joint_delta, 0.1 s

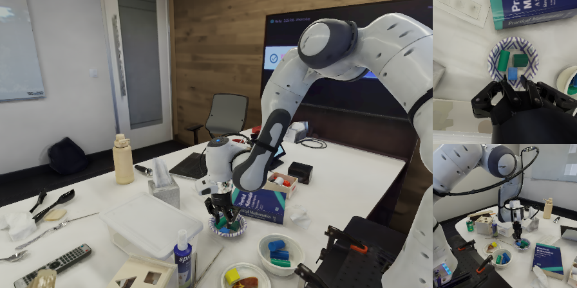R joints -22 53 17 -112 -57 154 -62, 558 -29 57, 1 -15 -99, -97 -22 2, 44. Camera 80 551 645, 63 -70 -34, -73 -68 3

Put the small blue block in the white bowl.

R501529504531514471480501
